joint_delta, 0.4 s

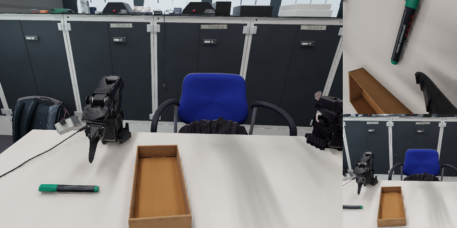R joints 6 -63 76 37 22, 183 -16 62, 65 -7 -76, -75 -25 -61, 96. Camera 640 161 387, -91 5 -41, 5 100 1

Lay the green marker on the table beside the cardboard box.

R532824199606468465
